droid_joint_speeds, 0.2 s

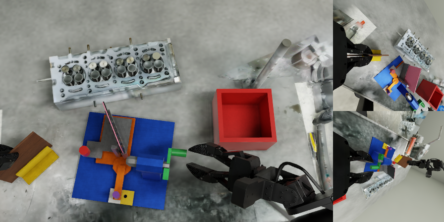R joints 28 -36 1 -152 14 21 51, 312 -65 152, 44 76 -48, 86 -20 47, 33. L joints -74 99 -72 -127 56 55 -38, 362 382 142, 26 -31 -91, -76 -65 0, 5. Camera 156 16 993, 32 -3 -95, -9 -100 0

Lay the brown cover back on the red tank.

[0.00, 0.00, 0.00, 0.00, 0.00, 0.00, 0.00, 0.68, -0.09, 0.01, 0.11, -0.05, 0.02, 0.16, -0.11, 1.00]
